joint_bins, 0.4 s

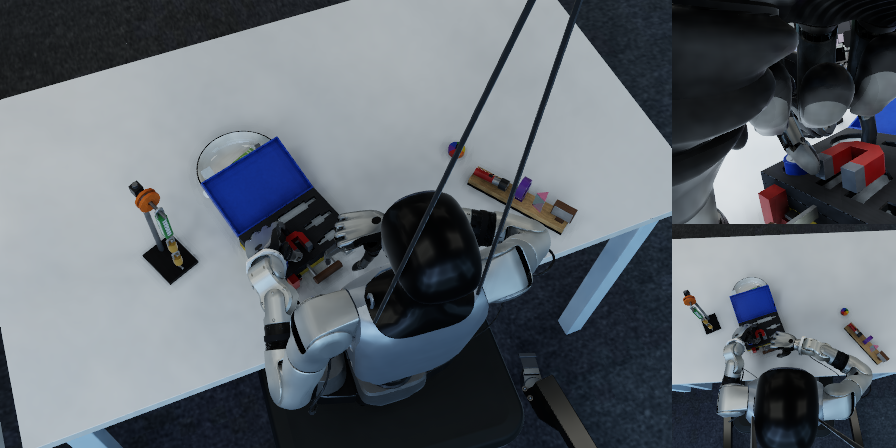R joints -27 -42 56 -24 -31 -9 19, 185 52 95, -49 46 -74, 33 88 33, 41, tips -38 68 132, -37 122 130, -32 75 77, -47 78 73, -57 80 60. L joints 13 18 -5 -30 51 25 -46, 266 129 55, 8 -70 -71, 98 17 -5, 44, tips 11 69 134, 9 127 131, 14 82 77, 29 84 75, 42 84 66. Camera -418 243 1305, 49 -14 -86, -28 -96 0

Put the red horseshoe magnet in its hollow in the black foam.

128 128 128 128 128 128 128 137 128 128 128 128 128 128 128 128 128 128 128 128 128 128 128 128 128 128 128 128 128 128 0 128 128 128 128 128 128 128 128 128 128 128 128 128 128 128
